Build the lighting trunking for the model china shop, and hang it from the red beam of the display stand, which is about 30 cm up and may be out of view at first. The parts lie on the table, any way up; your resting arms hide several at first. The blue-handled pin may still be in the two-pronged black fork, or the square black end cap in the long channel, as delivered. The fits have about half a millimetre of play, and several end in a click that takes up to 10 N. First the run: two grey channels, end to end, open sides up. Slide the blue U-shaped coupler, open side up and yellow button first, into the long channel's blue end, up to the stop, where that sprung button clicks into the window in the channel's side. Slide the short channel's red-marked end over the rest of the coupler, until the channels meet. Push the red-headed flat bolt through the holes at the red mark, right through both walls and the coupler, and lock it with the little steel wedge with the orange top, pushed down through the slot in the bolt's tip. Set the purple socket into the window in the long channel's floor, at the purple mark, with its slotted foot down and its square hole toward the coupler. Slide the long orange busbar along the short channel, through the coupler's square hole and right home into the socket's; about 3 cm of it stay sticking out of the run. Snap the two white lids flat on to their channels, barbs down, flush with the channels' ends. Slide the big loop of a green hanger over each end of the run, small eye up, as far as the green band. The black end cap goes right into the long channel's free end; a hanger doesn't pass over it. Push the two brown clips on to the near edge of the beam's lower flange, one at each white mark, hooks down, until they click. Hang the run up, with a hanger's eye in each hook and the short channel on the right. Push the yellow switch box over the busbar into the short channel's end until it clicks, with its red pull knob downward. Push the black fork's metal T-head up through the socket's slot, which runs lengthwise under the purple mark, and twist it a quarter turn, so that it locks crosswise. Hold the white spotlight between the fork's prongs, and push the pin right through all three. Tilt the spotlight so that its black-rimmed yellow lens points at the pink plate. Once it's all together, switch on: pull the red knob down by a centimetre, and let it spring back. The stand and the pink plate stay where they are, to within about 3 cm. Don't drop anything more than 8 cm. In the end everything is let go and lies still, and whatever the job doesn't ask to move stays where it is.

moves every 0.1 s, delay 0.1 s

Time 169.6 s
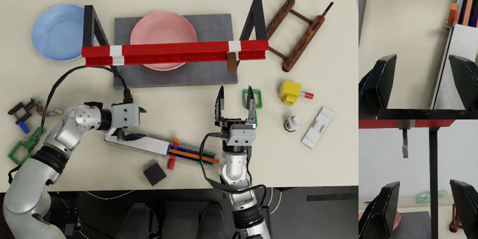C575 R531662311507466594600504494053e542686223 L475695306573564523519514403056e427652251

R547535478478514507500 L463480534509459492500
R549536480477514507500 L449484525507459493500
R550538480476515507500 L444488517505459493500
R551540480475515507500 L437493506503459494500
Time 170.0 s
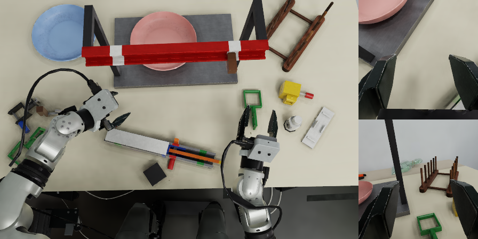C575 R548676304525495597597508475053e545686214 L457692315554557562565518426056e420650243

R551542480475516507500 L434495499502459494500
R552542480475516507500 L432499490501460494500
R553544479475516507500 L430501484501459494500
R552544478475515507500 L431502480500461495500
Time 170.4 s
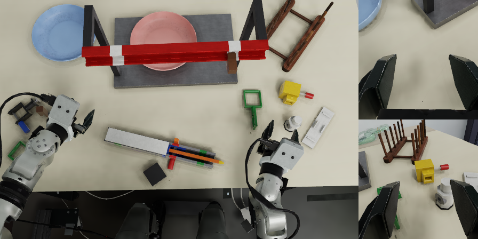C575 R565689297541524588590506456053e548684211 L430694311519557580594514468056e414647233

R549542478476514507500 L434504478499463495500
R541534481480512505500 L444502482500469496500
R534528484484510504500 L453502485500474497500
R521518489490506503500 L472499493501485499500
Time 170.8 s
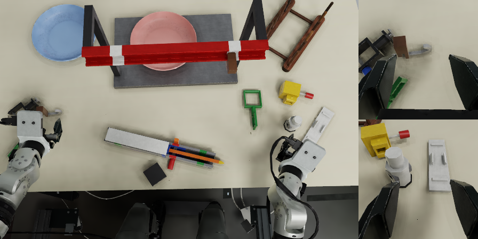C575 R579701292550546573583500444053e551683213 L411697304491559580599509505056e412644228

R512510493495504502500 L484498497501492500500
R506503496 L493497499502497501500
R505501497 L495498499
R503502497 L495498500
